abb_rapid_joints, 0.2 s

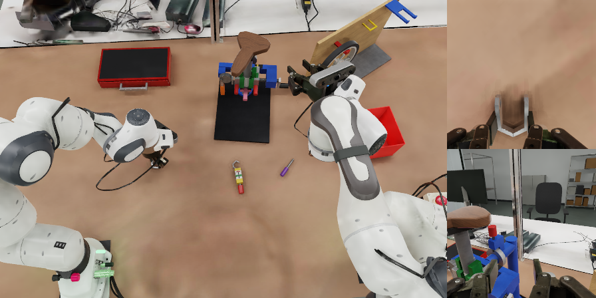R joints -26 -57 63 -146 136 163 -89, 465 -232 438, 90 37 -24, 38 -92 1, 49. L joints -12 16 -22 -147 19 157 -10, 352 272 16, -4 2 -100, -63 -77 1, 39. Camera -164 24 1267, 41 -2 -91, -6 -100 -1
T_ROB_R: MoveAbsJ [-25.7,-57.3,63.1,-146.4,135.9,162.9,-88.9], vmax, fine, tool0;
T_ROB_R: g_MoveTo 49.1;
T_ROB_L: MoveAbsJ [-11.6,15.9,-22.3,-146.9,18.5,157.0,-10.2], vmax, fine, tool0;
T_ROB_L: g_MoveTo 38.7;

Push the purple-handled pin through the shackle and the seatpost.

T_ROB_R: g_MoveTo 48.4;
T_ROB_L: MoveAbsJ [-9.5,10.6,-25.7,-147.7,12.5,153.0,-5.8], vmax, fine, tool0;
T_ROB_L: g_MoveTo 0.1;
